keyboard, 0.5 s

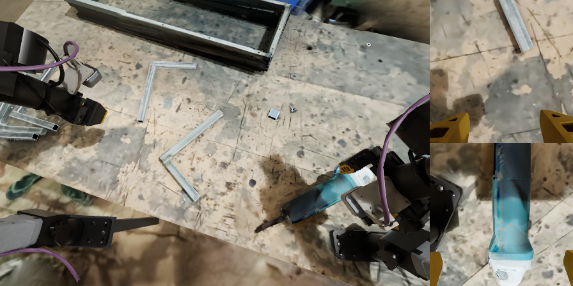R 301 417 40, -15 99 -8, -47 0 88, 93. L -327 432 253, 15 94 30, 89 0 -46, 51. Camera 577, -2 94 34, 100 2 0

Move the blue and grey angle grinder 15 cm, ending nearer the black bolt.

esc
